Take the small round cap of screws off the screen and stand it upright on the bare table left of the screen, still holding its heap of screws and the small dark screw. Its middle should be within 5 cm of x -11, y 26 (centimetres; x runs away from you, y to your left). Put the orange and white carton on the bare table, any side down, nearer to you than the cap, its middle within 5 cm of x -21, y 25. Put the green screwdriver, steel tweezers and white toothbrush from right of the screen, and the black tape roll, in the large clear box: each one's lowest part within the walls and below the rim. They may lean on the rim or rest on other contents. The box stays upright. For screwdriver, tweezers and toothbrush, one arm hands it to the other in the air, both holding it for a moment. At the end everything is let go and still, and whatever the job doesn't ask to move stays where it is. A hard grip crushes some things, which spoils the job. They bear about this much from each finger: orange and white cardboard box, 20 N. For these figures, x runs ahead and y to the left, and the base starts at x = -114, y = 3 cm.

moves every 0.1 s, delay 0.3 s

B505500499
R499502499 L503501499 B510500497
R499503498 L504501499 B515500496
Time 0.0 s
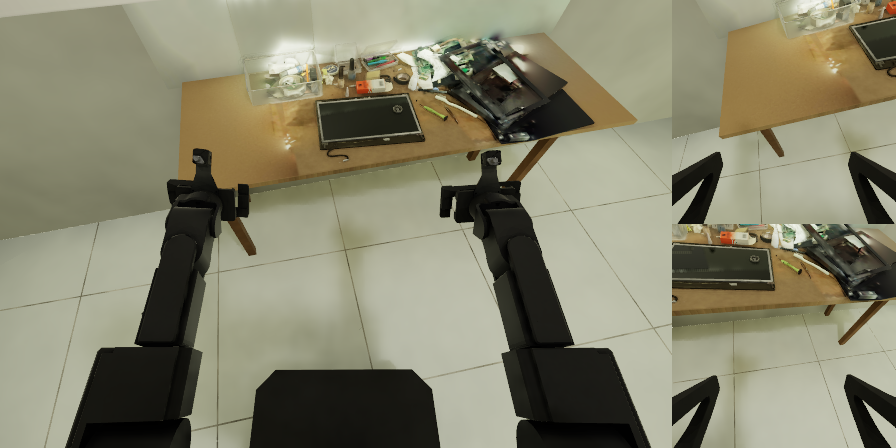C560 R571630352506553584599488500099e579607234 L436629352488552585599517504099e433606234

R500502499 L502500499 B519500496
L502500499 B520500495
L502500500 B520500495
L502501500 B520500495
B520499495
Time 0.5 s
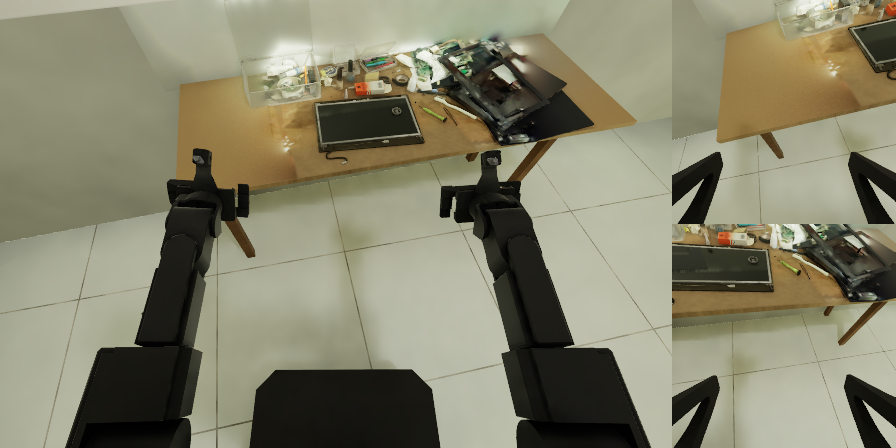C560 R571627351505553584599488501099e580604233 L436626350487552585598517505099e434603232

B520499495
B520499495
B520499495
B520499495
B520499494
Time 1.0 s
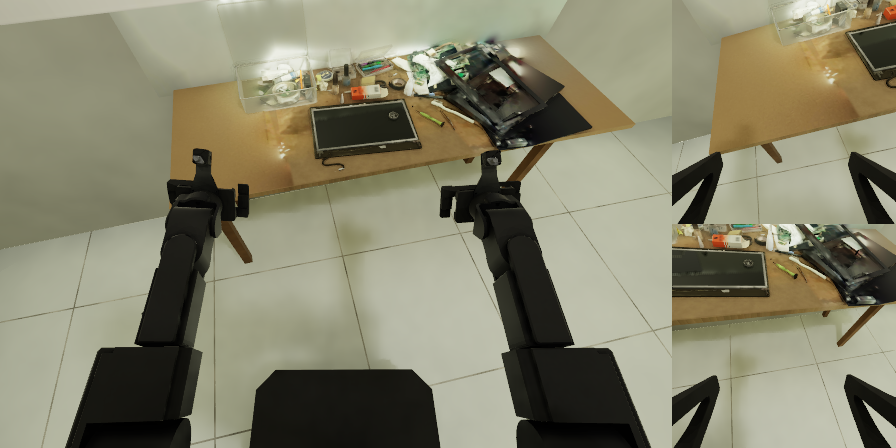C560 R571631348506553584599488501099e579608231 L436630348487552585599517504099e433608230

B520499494
B520498495
B520498495
B520498495
B520499495
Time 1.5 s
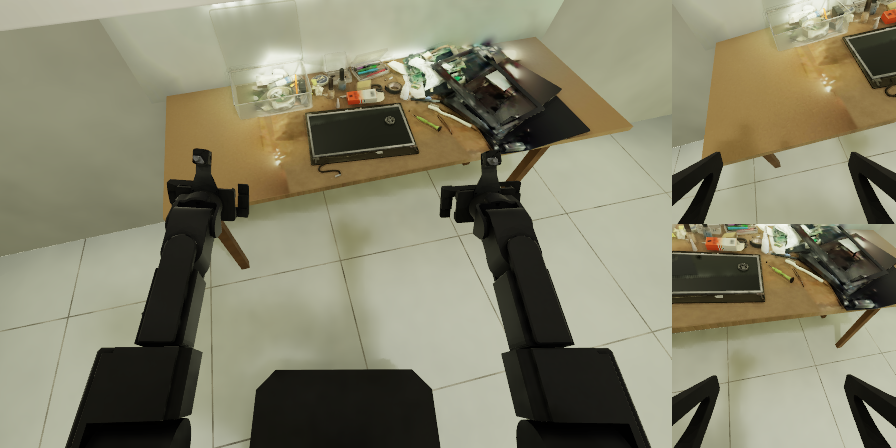C560 R572630351505553584599488501099e580607233 L436629350487552585598517505099e434606232

B520499495
B520499495
B520499495
B520498495
B520498495
